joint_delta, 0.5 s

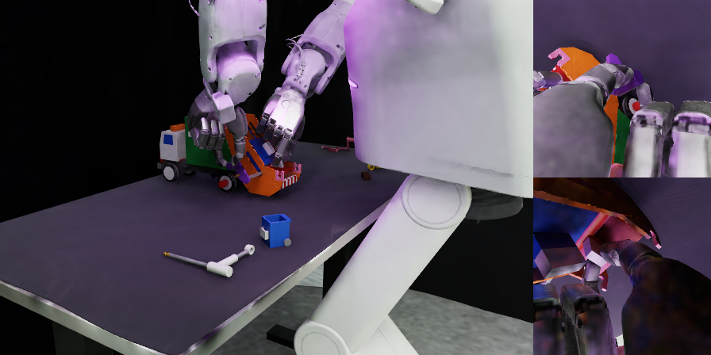R joints 111 -18 -49 99 -128 -15 6, 356 3 78, 21 1 -98, -3 -100 -1, 7, tips -35 -87 194, -32 -100 192, -18 -75 99, 1 -78 91, 19 -87 80. L joints 132 -13 -77 109 -35 -15 -14, 396 133 97, -24 -6 -97, 97 3 -24, 12, tips -39 85 193, -39 105 193, -17 75 101, 3 76 93, 21 82 84. Camera -227 922 338, 54 -80 -26, -83 -56 0

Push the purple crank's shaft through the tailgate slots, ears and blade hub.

R500500500500500500500493t500500500i500500500 L511499499519500494494488t500500500i500500500
